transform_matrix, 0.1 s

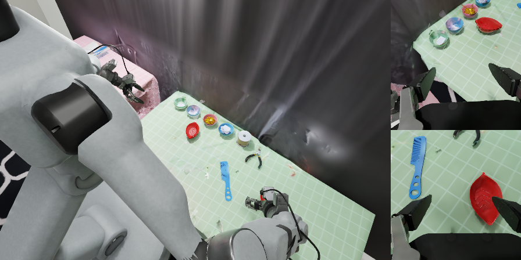R 379 -485 72, 47 38 -80, 62 -78 -1, 99. L 435 264 169, 47 -48 -74, -71 -70 0, 85. Camera -78 -510 1009, 48 39 -78, 63 -78 0
right matrix: 0.631 0.620 0.466 0.379 0.492 -0.784 0.377 -0.485 0.600 -0.009 -0.800 0.072; gripper: 0.099
left matrix: 0.522 -0.711 0.472 0.435 -0.528 -0.704 -0.476 0.264 0.671 -0.001 -0.742 0.169; gripper: 0.085

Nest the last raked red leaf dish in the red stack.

right matrix: 0.657 0.615 0.436 0.388 0.508 -0.789 0.347 -0.499 0.557 -0.006 -0.830 0.075; gripper: 0.100
left matrix: 0.523 -0.709 0.473 0.435 -0.526 -0.705 -0.475 0.265 0.671 0.000 -0.742 0.169; gripper: 0.086
